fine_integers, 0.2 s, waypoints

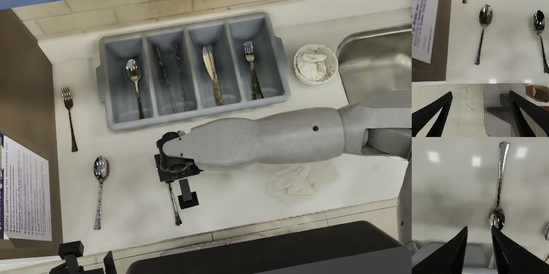R 370 65 95, 4 -1 -100, -10 99 -2, 39. L 186 303 110, 57 -1 -82, 1 -100 1, 89. Camera 177 33 991, 29 -5 -96, -16 -99 0
36951,6464,9529,-1533,30985,-261,3892,18610,30311,10961,29915,124,9333,8938

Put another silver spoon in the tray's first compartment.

33705,9786,8666,-1829,31137,170,3966,18607,30305,10954,29911,121,9324,8938
